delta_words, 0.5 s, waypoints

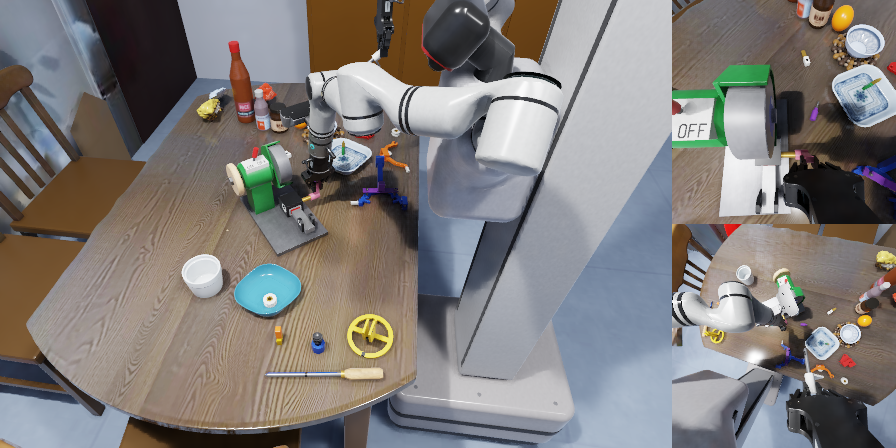R 103 411 974, 1 100 -9, -16 9 98, 16. L -61 729 868, -10 98 18, 86 0 51, 16. Camera 807, -1 71 70, 100 1 0

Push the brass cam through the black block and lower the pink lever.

R right 0 close 16 L left 4 near 2 tipaway 0 close 16
